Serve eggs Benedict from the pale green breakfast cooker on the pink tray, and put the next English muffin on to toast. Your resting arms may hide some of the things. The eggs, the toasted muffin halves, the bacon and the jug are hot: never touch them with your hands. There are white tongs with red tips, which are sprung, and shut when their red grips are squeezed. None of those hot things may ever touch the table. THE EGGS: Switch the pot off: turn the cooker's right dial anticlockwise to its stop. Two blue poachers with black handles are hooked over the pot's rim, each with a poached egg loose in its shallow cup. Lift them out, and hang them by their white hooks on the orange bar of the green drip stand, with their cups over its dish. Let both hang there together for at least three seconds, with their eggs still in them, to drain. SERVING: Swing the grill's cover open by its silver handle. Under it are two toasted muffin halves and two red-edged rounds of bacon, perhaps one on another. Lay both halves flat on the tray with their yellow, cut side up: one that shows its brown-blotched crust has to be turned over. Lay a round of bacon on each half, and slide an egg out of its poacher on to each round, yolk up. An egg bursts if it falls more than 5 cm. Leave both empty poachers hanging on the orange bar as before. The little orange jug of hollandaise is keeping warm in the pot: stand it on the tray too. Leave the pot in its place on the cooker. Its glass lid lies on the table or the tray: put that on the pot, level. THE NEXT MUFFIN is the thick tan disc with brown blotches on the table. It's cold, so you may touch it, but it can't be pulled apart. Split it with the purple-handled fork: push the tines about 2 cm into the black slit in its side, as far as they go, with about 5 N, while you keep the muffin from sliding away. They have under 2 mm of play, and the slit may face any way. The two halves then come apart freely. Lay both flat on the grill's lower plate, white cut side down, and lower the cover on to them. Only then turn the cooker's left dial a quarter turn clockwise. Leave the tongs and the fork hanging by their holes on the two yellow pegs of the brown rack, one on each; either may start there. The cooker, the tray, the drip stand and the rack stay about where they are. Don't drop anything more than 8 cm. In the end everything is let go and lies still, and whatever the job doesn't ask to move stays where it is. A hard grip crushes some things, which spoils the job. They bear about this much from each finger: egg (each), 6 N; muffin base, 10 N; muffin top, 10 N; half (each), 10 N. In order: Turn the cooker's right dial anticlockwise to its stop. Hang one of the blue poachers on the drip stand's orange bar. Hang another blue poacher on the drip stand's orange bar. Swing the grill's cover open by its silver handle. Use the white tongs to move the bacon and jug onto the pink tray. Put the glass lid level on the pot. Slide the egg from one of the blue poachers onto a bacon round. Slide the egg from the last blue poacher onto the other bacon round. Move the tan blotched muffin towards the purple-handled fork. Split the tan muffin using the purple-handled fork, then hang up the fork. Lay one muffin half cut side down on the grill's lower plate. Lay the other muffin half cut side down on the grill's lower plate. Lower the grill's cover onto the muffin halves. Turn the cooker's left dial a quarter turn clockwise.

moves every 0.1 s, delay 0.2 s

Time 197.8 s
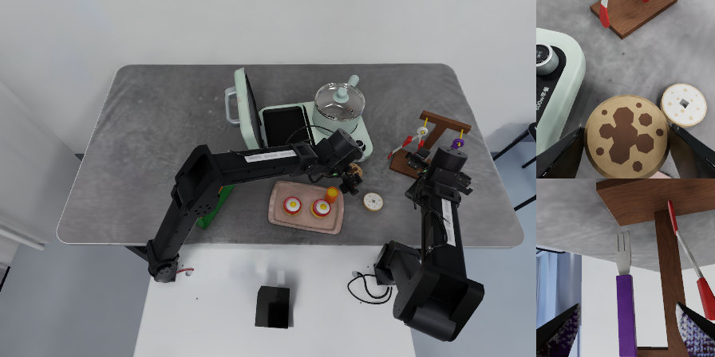C561 R619683360551560562429489569076 L556689363562571533547500412059

R481515490499511533500 L459500550500468500500
R480514490499511533500 L462507554500468500500
R479514490499512533500 L464510556500468500500
R479513490499512534500 L464515555500469501500
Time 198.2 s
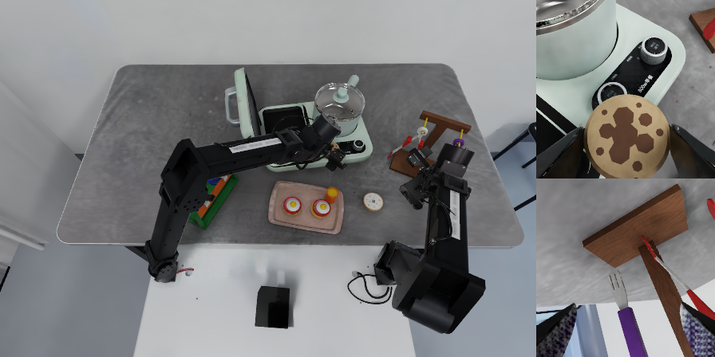C561 R614687357535575557445467577077 L543688379547571552574500433059

R479512490500511534500 L462516554500469501500
R478511491500511534500 L461517551500469500500
R477511491500511534500 L460517548500469500500
R477510492500511534500 L466519537500474501500
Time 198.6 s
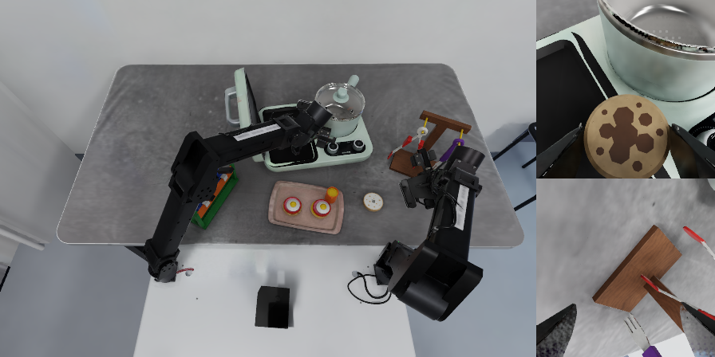C561 R607692354511584553474451583077 L531692400524571566594500466059

R477510492500511534500 L471520527500479501500
R476510491499511534500 L482520514500487501500
R477510491499511534500 L490519506500493501500
R477509491500510534500 L496515503501497501500
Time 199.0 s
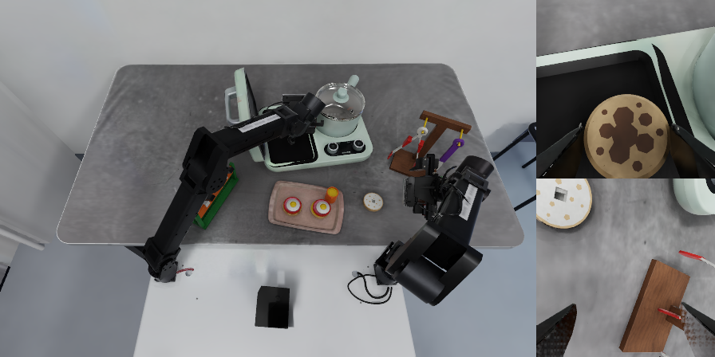C561 R600697350482582555511446584077 L519700413502572570600500497059

R477508491500511534500 L497513502
R476507492500511534500 L497508502
R477506492500511535500 L497504502
R478505493500511535500 L498502502501499501519
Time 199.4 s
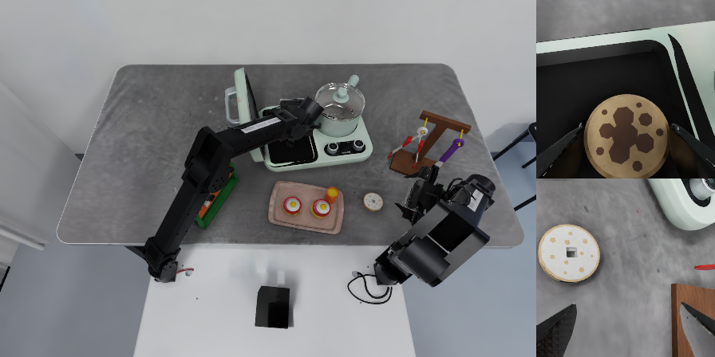C561 R594701347460570559542457580077 L519704413501572570600500498059

R478505493500511534500 L497502502500499501519
R479504493501511533500 L497503501500499502512
R480503493501511532500 L497503501
R483501495501509527500 L497503501
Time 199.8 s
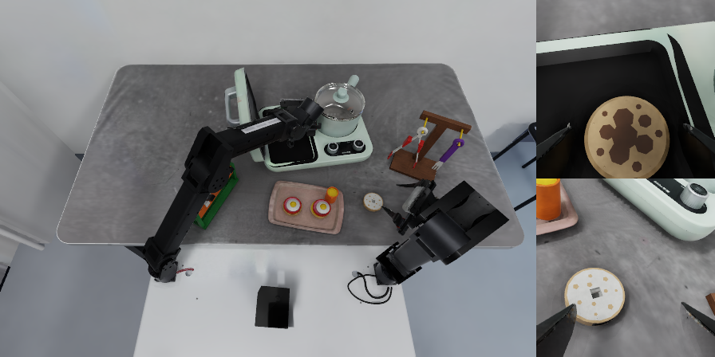C561 R587705344444550566567480572077 L519704414501571570600500499077

R486500496501508523500 L498501501
R492498498501505514500
R496496499501502507500
R498495500501501504500
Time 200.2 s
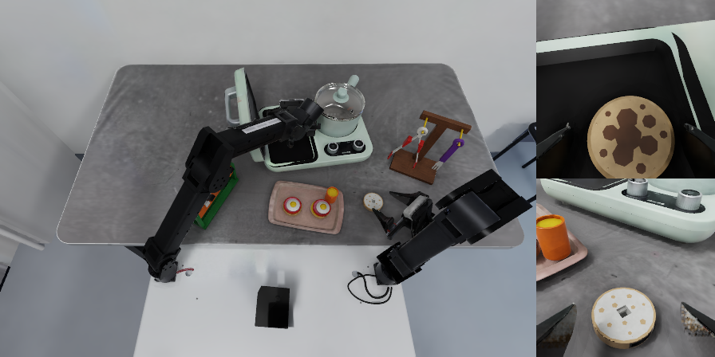C561 R582707343439534572576498565077 L518704414500571570600501499078

R497496500500501504500
R497496500500501503500
R497496500500501503500
R497497500
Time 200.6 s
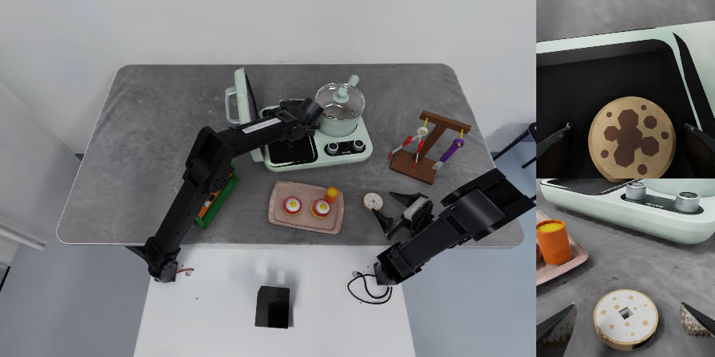C561 R582707343439532573577499564077 L518704414500571570600501499078

R498498500
hold
hold
hold
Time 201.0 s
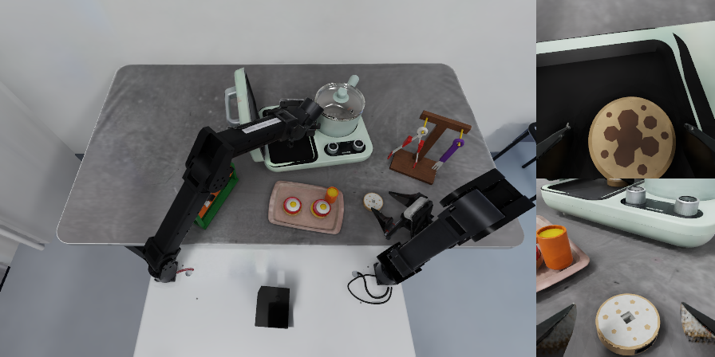C561 R581706343439531573577500564077 L518704414500571570600501499078

hold
R496507505
R492514510
R494517512
R497516513
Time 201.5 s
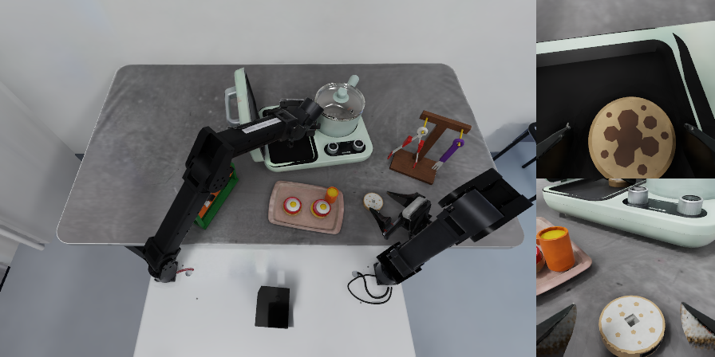C561 R580707344438531573576502564077 L518704414500571570600501499078

R499515510
R502514507
R503508505
R503503503
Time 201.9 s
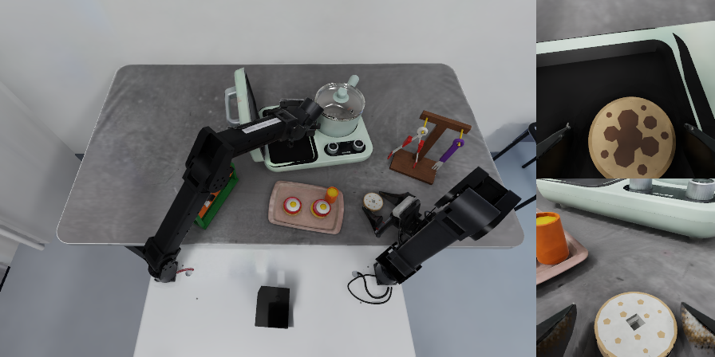C561 R577713347439531572577502564077 L518704414500571570600501499078

R502500502501500499495
R501500501501500499495
R501500501501500499495
R501500501501500499495
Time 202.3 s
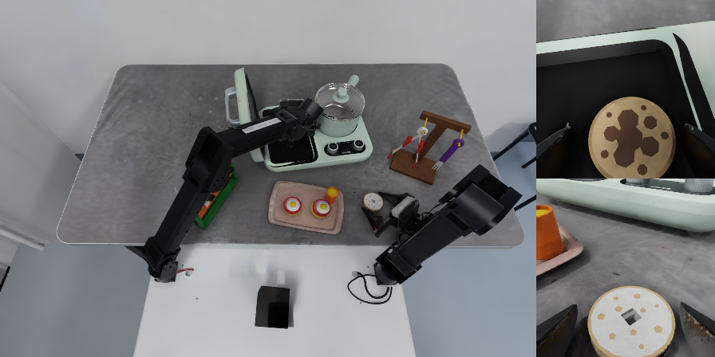C561 R577715347439531573577502564074 L518704414500571570600501499078

R501500501501500499495
R501500501501500500495
R501500500500500500495
R500500500500500500495
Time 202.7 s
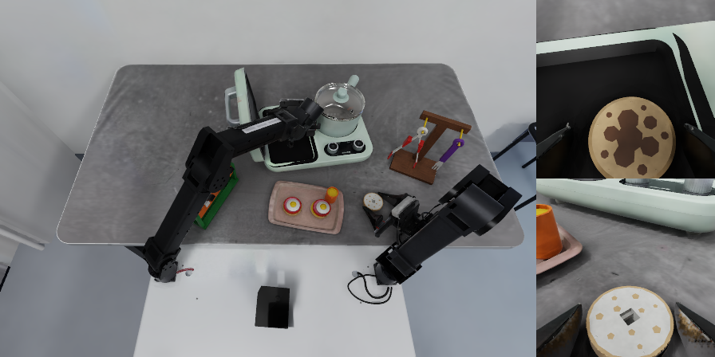C561 R578715347439531573577501564068 L518704414500571570600501499078

R500500500500500500495
R500500500500500500495
R500500500500500500495
R500500500500500500495
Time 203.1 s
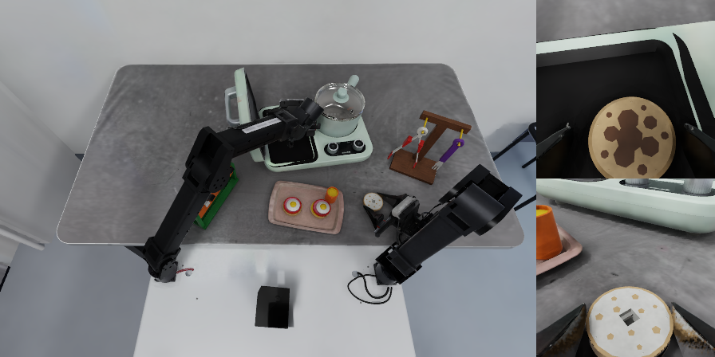C561 R578715348439531573577501564061 L518704414500571570600501499078

R500500500500500500495
R500500500500500500495
R500500500500500500507
R500494500
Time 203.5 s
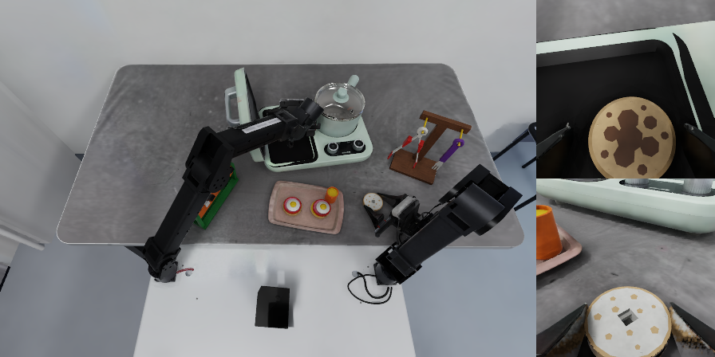C561 R578715348439531573577501564060 L518704414500571570600501499078

R500487500
R500483500
R499483499
R499490499
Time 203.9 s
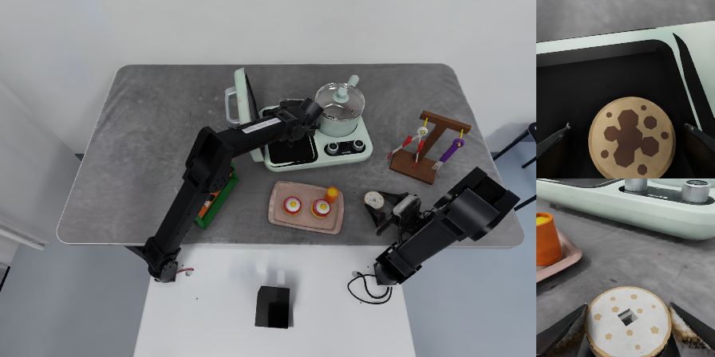C561 R578712348439531573577500564060 L518704414500571570600501499078

R499496499
hold
hold
hold
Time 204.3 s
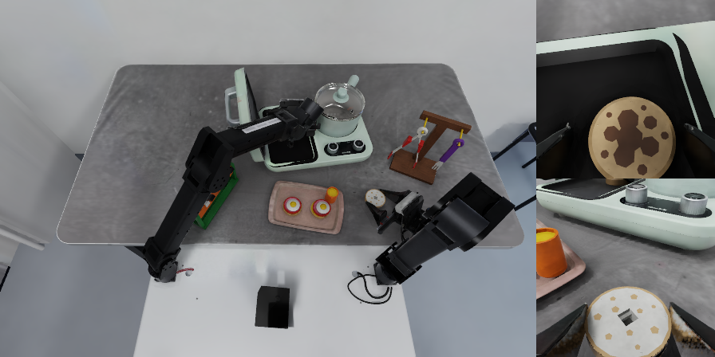C561 R578708348439531573577502564060 L518704414500571570600501499078

R495493505503495493500 L500491500
R490486509505491486500 L500483500
R485481514508487481500 L500477499
R483479516508485479500 L500476499
R482478517510484477500 L501467496502499497500
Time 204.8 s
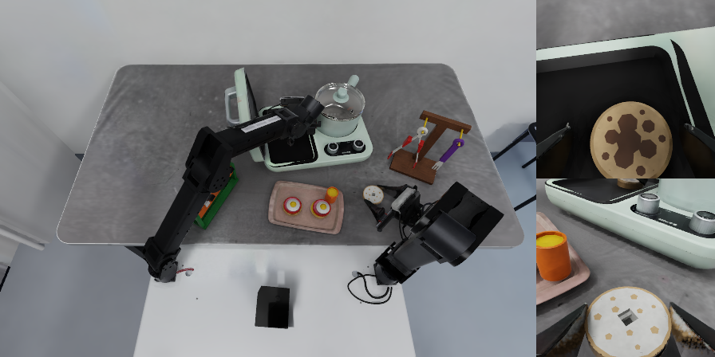C561 R574705350436534569570489570060 L518701414499572570600501499078

R482479517511484476500 L502461493503499494500
R481482517511485475500 L504449491504498491500
R482483518512485474500 L505441490505498488500
R483485519512486473500 L503437490506497486500
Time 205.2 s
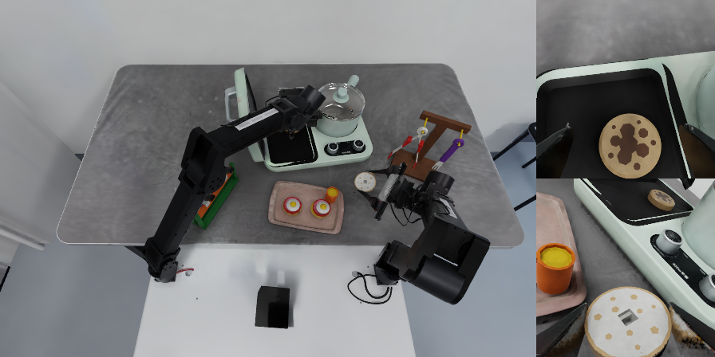C561 R567696356433545560545461580060 L518689413501570572600498500078

R483487520512487472500 L502436491507497483500
R483489521513489471500 L498437492508496480500
R484491523513490471500 L495438493509496477500
R485493524513492470500 L489442495508495473495
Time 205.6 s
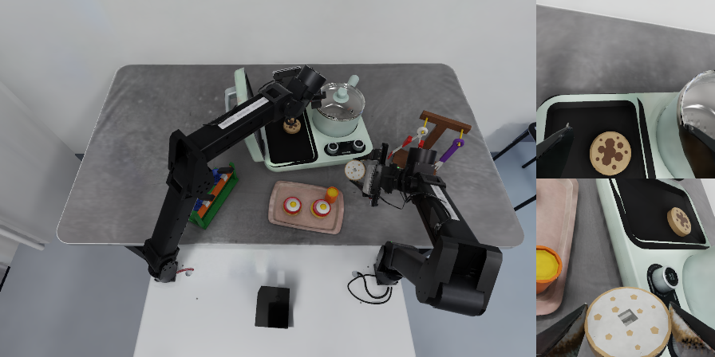C561 R558690363441560553507438578060 L518663410511561579597477504078

R486493526513492470500 L484447497508496470495
R485494526514492470500 L476455496506497468495
R484495527514492470500 L472459494504500467495
R482496526514491470500 L466467492501503466495
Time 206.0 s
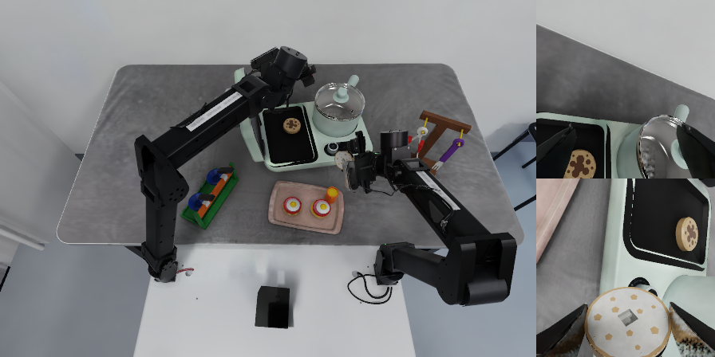C561 R552689370455571555476432569060 L512646409523549584586450506073

R482495527514490470500 L462473491500506466495
R480495526514488471500 L457483489499509467495
R478495526514487472500 L455489488499511468495
R476496525514485473500 L453499487500512469495
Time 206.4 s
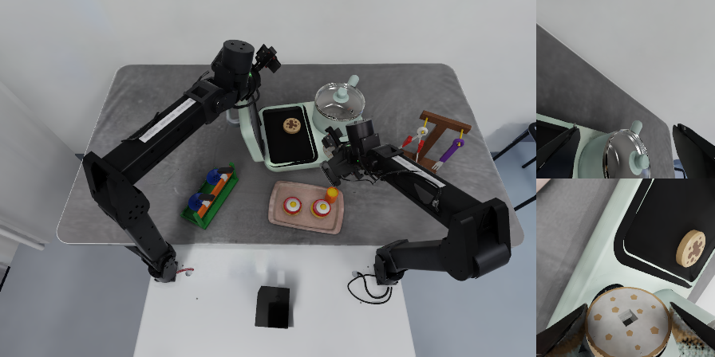C561 R543690378477577559437442552060 L494635406543535583556417506066

R474496524513484474500 L453505487500513470495
R473497524512483474500 L456511487501513473495
R473498524512482474500 L460513487503512475495
R474502523512483474500 L469515486504508477495
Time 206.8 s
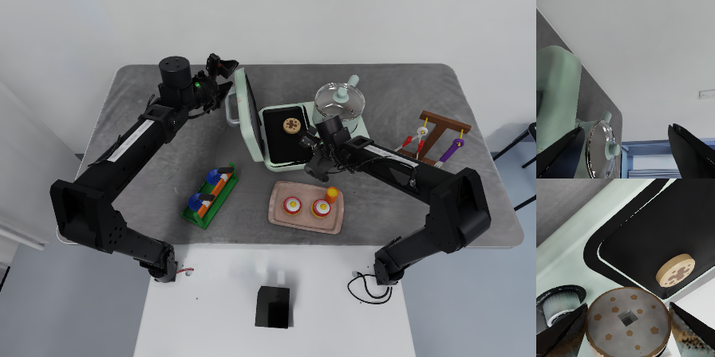C561 R534690385487576564414459532060 L475640404559521578527404505061

R475504523512484474500 L476516485505505480495
R480507521510488478500 L486518484506502482495
R485510518509492482500 L491521483505499483495
R492512512507496489500 L501522481505495484495
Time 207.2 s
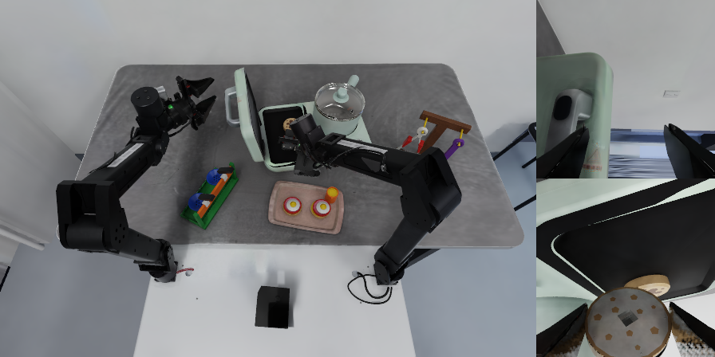C561 R523694393496571570401490505060 L461652401566502575498400504053

R496512508505499495500 L506522481505491485495
R499509504504501499500 L511519482504489487500
R499508500503501499500 L512515484503488489500
R499507496 L507504490504493493500
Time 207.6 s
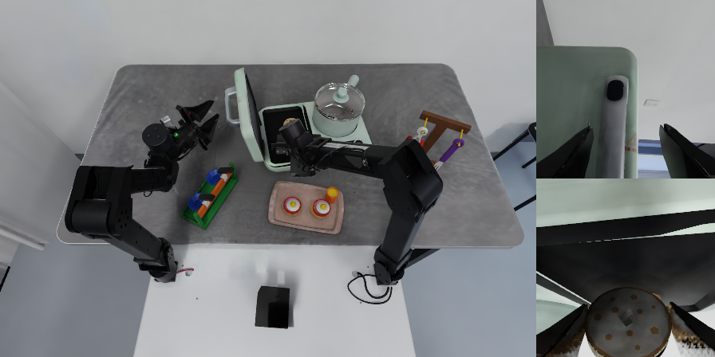C561 R521700395499569573400499500060 L463665394557490581480402502047

R500509492 L501496495503497497500
R500509493 L500492497503500499500
R500508495 L502496496
R500507496498500499518 L502498497
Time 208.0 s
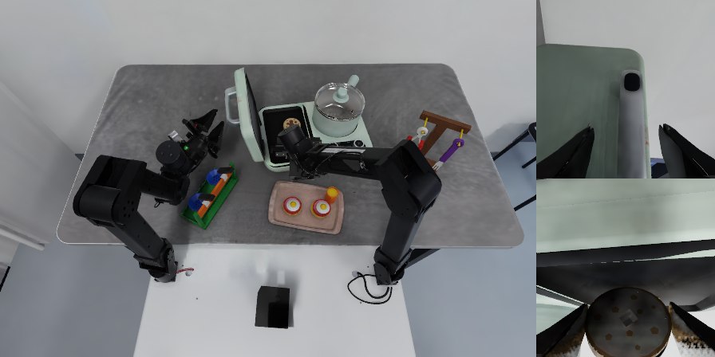C561 R521700394500565576400499501060 L464666393551486585475403499047

R500508496498500499518 L502497497
R500505498499500500512 L502498497
L502499498
L501499498
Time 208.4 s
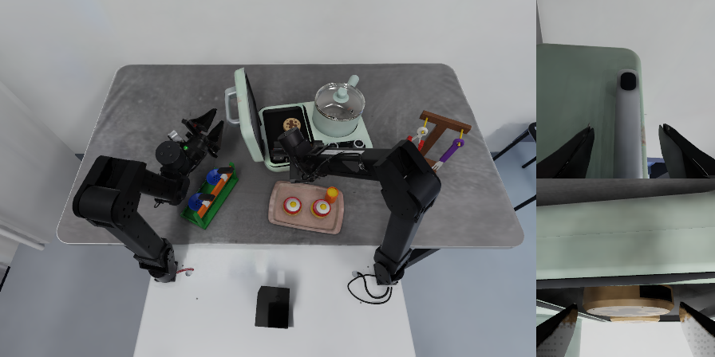C561 R521703392500568574400500500076 L464666392551485585475403498047

R500499502 L501499499
hold
hold
hold
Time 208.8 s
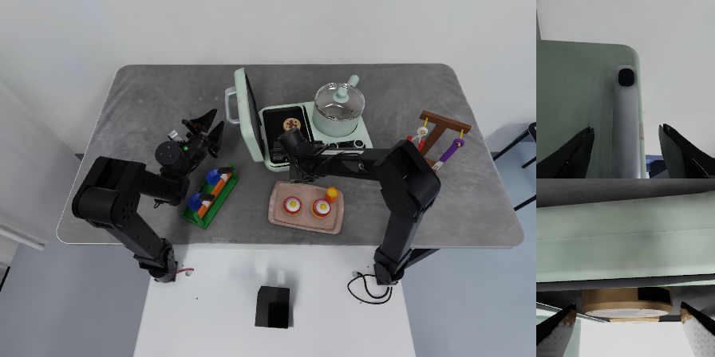C561 R521703392500567574400500500077 L465665392551485584475403498047

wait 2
R501491500
R501482500
R501476500
R501476499
R506485494497505505500
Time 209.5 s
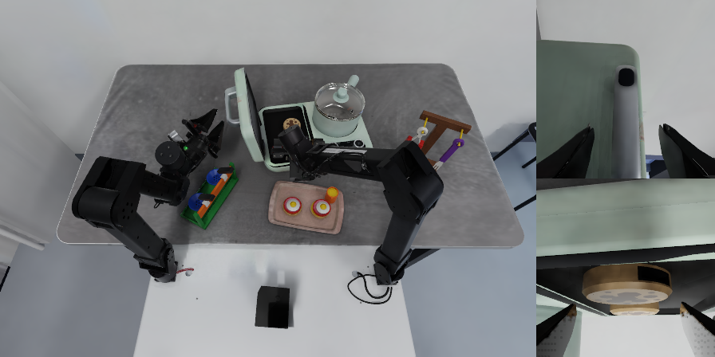C561 R521699393500567574400499500077 L465665392551485584475403498047

R511492489495508512500
R516496486491512519500
R518496484489514522500
R519496483486515524500
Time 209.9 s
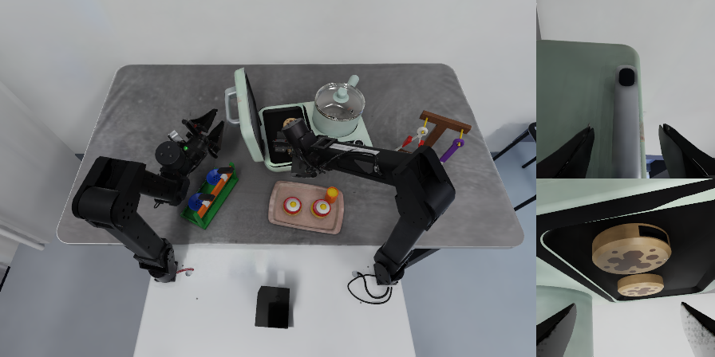C561 R524693390498570572401487510077 L465665392551485584475403498047

R519497482485514525500
R518498482484514525500
R516498483484514525500
R515499484484515525500
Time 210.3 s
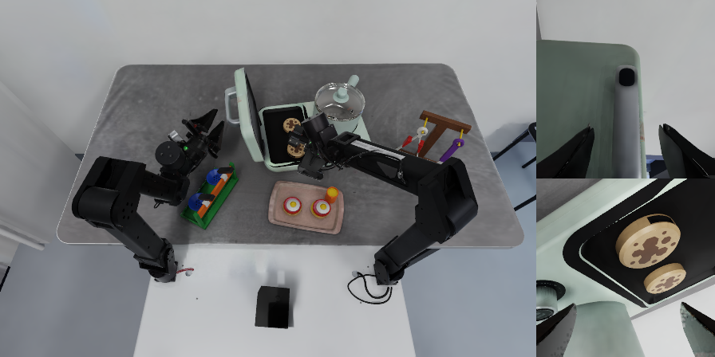C561 R532690386490577563411464530077 L465665392551485584475403498047

R515499485484515525500
R513500486484515525500
R511500488484515525500
R509501489484516524495
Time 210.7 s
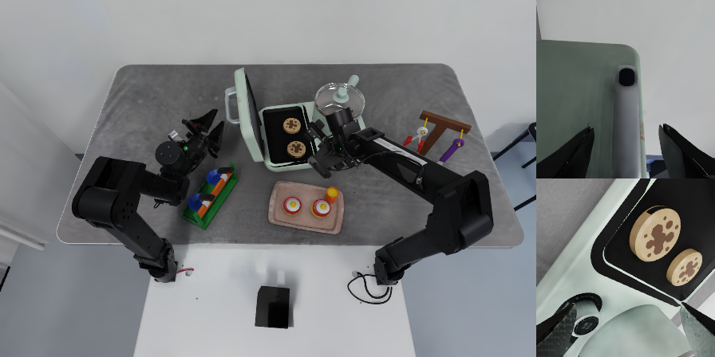C561 R539689381476582551437446556077 L465665392551485584475403498047

R509501491484517524495
R509501493484517524495
R509501494484517524495
R508501496484517524495
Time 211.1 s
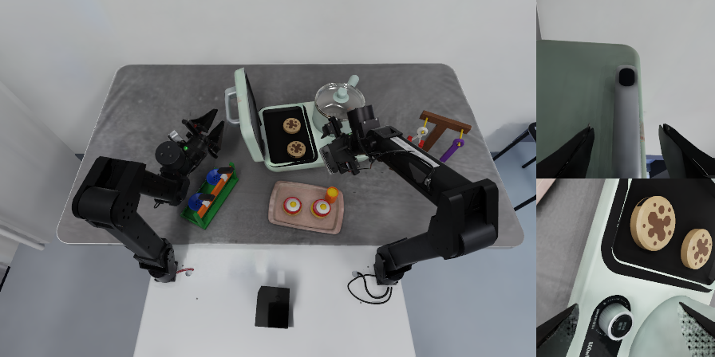C561 R545690379463582544469445577072 L465665392551485584475403498047

R507501497483517524495
R507501500483517524495
R507501501483517524495
R506500504484517523495
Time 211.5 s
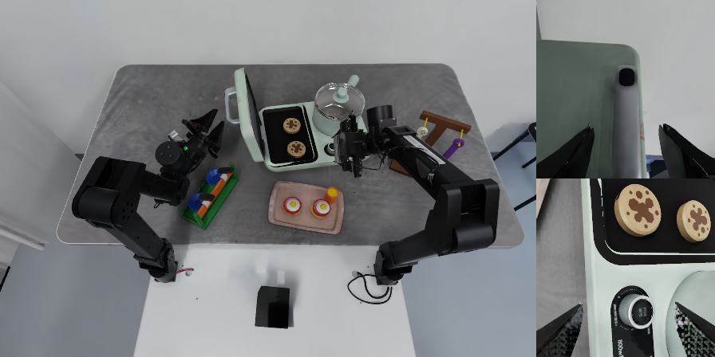C561 R550691379450577539503457590066 L465665392551485584475403498047

R505499506485517524495
R504498508485516523495
R503497510485515523495
R500496510488513520495
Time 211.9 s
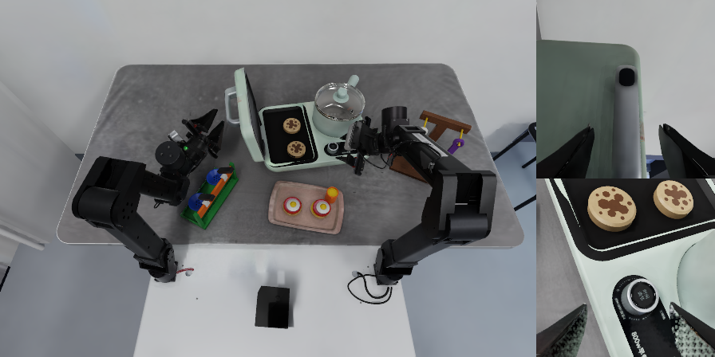C561 R553693382439570538534480592059 L465665392551485584475403498047

R499494510490511517495
R498494506494506511495
R498496502498502506495
R497495500500500503495
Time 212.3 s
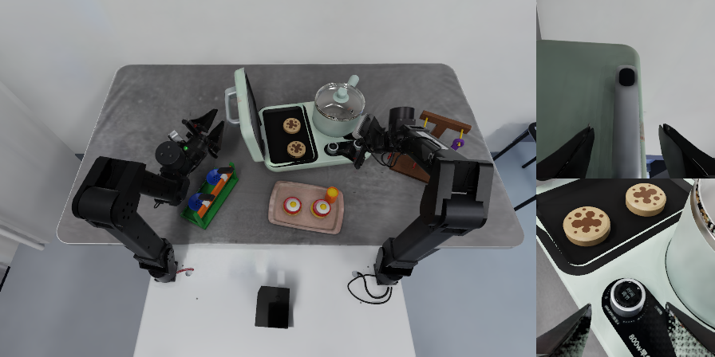C561 R555693385433563539550500587053 L465665392551485584475403498047

R497496500501499502495
R497496499
R497496499
R498497499
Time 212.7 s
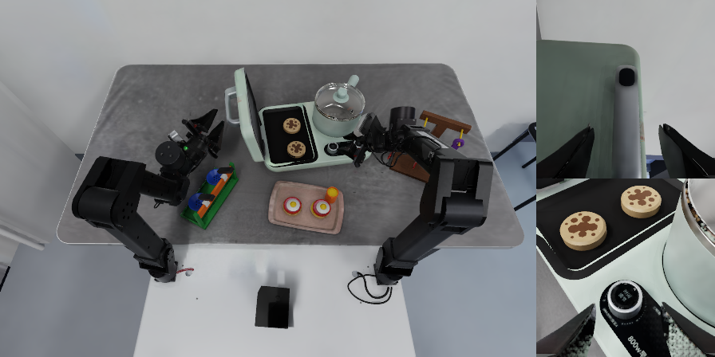C561 R555693385432562539551501586047 L465665392551485584475403498047

R498498499
hold
hold
hold
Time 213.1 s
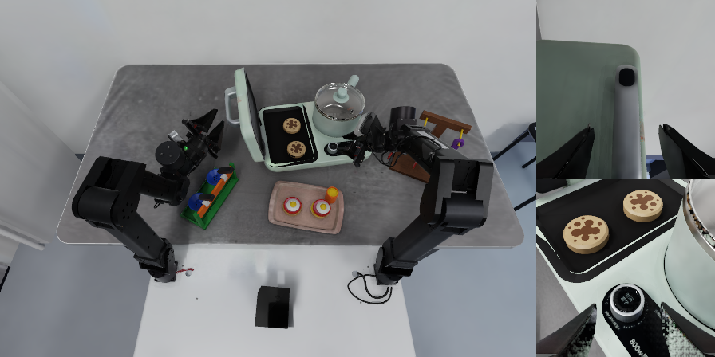C561 R554692385431561539550501587047 L465665392551485584475403498047

hold
L507498506
L514495513
L515495515
L513496514
L511498512
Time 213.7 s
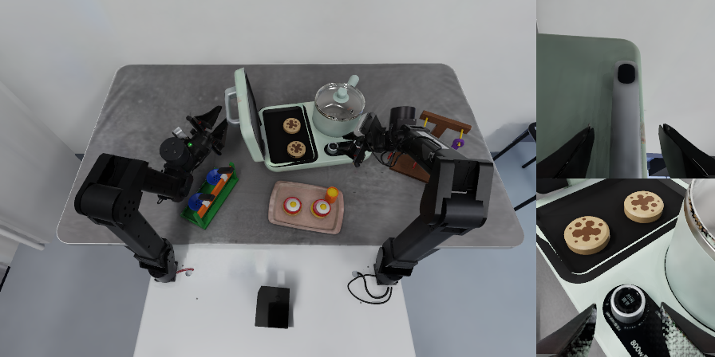C561 R554692385431561539550501587047 L469664394552484584474403498047

L509498511
L504499507
L501500503
L500500501500499501460
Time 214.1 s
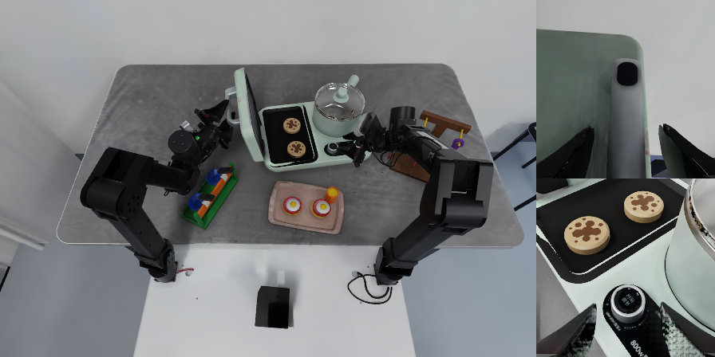C561 R554692385431561539550501587047 L473663399552485584474403498047

L500500501501499501460
L499500500501499500467
L499500500501499500478
L500500500500499500478
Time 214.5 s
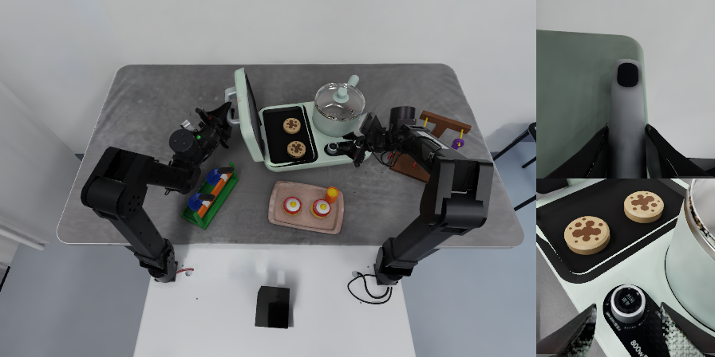C561 R554692385431561539550501587047 L473663399552485584475403498023

L499500500500499500478
L511496503499499507490
L524492504498499514490
L536491507496500521490
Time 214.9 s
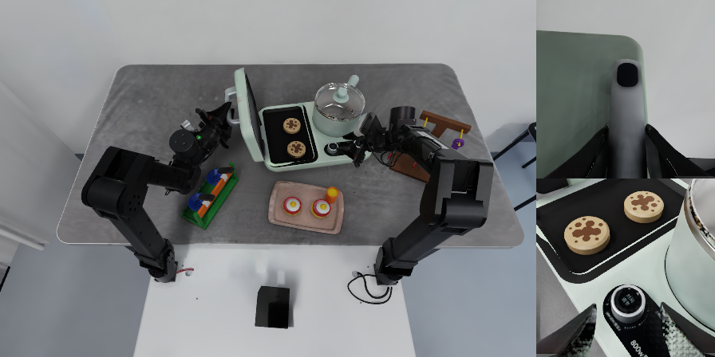C561 R554692385431561539550501587047 L474663399552486585477403498023

L541493507495501523490
L544498508495501525490
L546502508495500526490
L546507508494500526490
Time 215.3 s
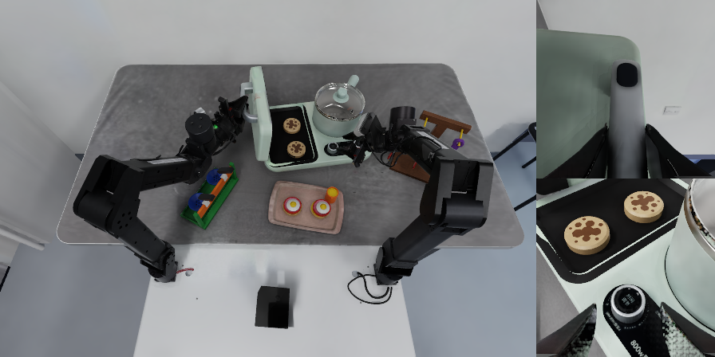C561 R554692385431561539550501587047 L487659401553501585503400500024

L544512508494500526490
L542517508495500525490
L541521507495500525490
L538527507495500525490
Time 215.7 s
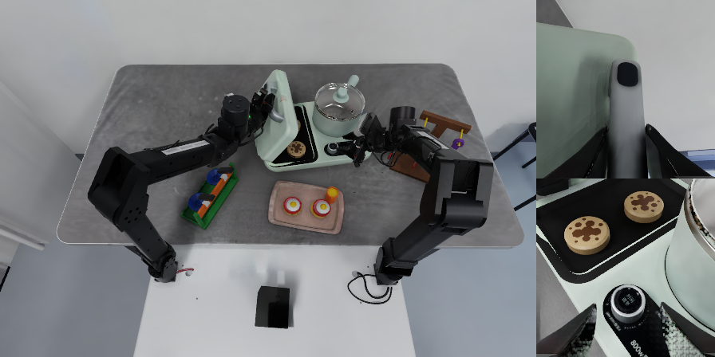C561 R554692385431561539550501587047 L507662403547526584541409505024

L535530507495499525490
L531534506495499524490
L527535506495499523490
L520533504495499520490
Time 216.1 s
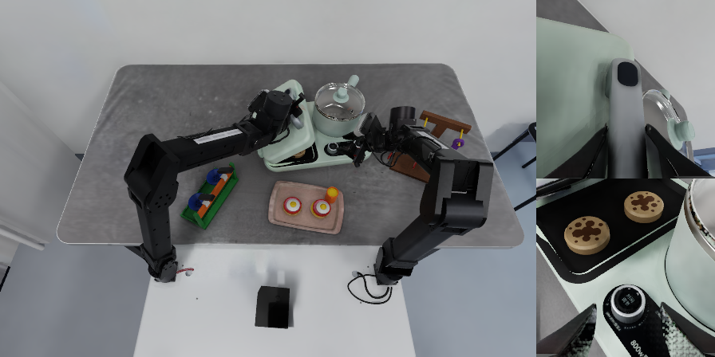C561 R554692385431561539550501587047 L521673405535544583569428509024

L515529504495499516490
L509522503496499512490
L506518502497499508490
L504514502498499506490
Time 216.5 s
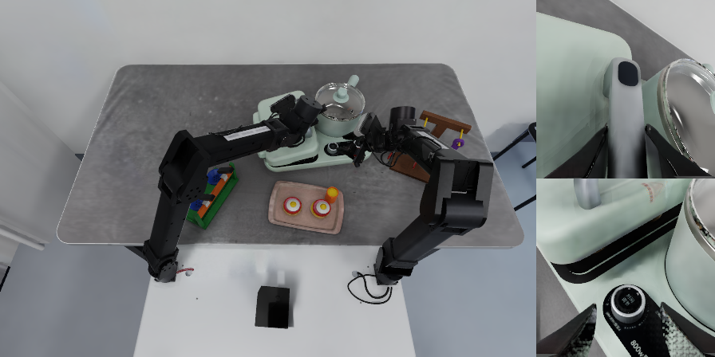C561 R554692385431561539550501587047 L528683406524554581584446511023

L504514502498499505490
L502509501498499503490
L500505501
L499502501499499499524
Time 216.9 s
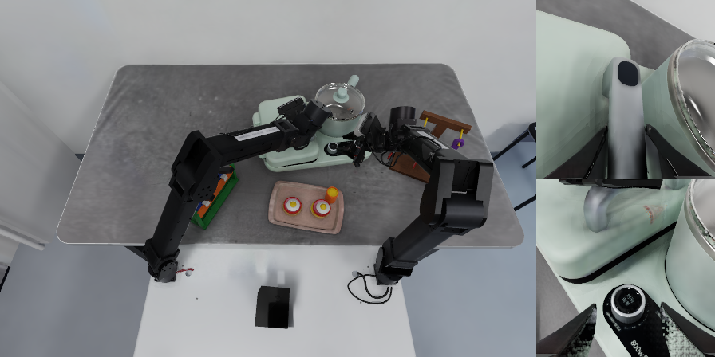C561 R554692385431561539550501587047 L530687406519557580589455511023

L499502501499499499524
L499501501499499499520
hold
hold
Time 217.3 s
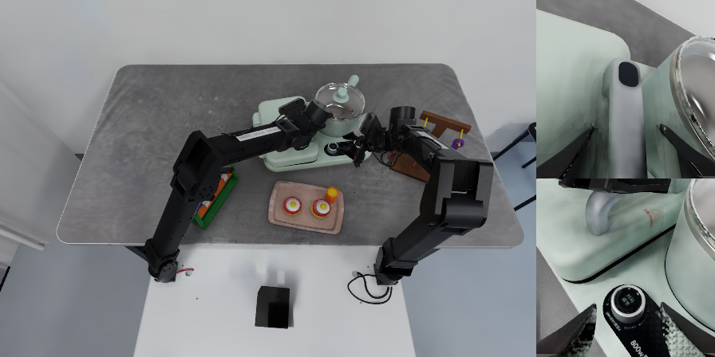C561 R554692385431561539550501587047 L530688406518558580589456512045

hold
hold
hold
hold
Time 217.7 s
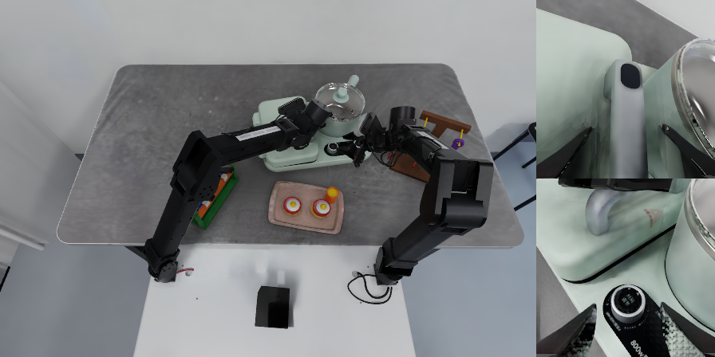C561 R554692385431561539550501587047 L530688407518558579588455513046

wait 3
L498492493
L497483487
L496476483
L496474482
L481483481499499502500
L468491480497499504500
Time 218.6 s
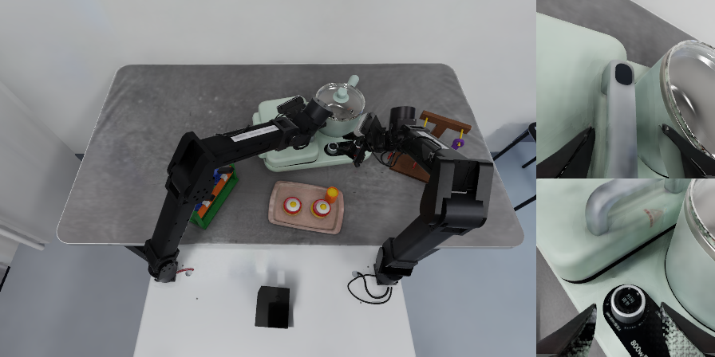C561 R554692385431561539550501587047 L529681401519558579588454512046

L455493477496499505500
L449492473495500505500
L445491470494500506500
L444491469494501506500
